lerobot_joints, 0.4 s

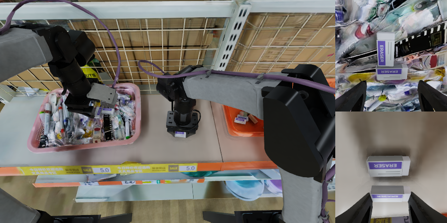R joints 39 127 95 -66 -7 45, 283 -51 30, -19 1 -98, -11 -99 1, 41. L joints -11 108 91 -73 0 83, 345 242 126, -1 1 -100, -100 8 1, 60. Camera 56 2 554, 53 -1 -85, -2 -100 0
{"right_j1.pos": 39.2, "right_j2.pos": 126.6, "right_j3.pos": 94.8, "right_j4.pos": -66.3, "right_j5.pos": -7.3, "right_j6.pos": 45.2, "right_grip.pos": 46, "left_j1.pos": -11.2, "left_j2.pos": 108.5, "left_j3.pos": 90.7, "left_j4.pos": -73.2, "left_j5.pos": -0.1, "left_j6.pos": 83.3, "left_grip.pos": 66}

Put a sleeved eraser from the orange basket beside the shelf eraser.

{"right_j1.pos": 39.1, "right_j2.pos": 127.2, "right_j3.pos": 93.8, "right_j4.pos": -64.2, "right_j5.pos": -7.1, "right_j6.pos": 45.1, "right_grip.pos": 35, "left_j1.pos": -11.1, "left_j2.pos": 108.7, "left_j3.pos": 88.1, "left_j4.pos": -70.3, "left_j5.pos": -0.1, "left_j6.pos": 83.0, "left_grip.pos": 67}
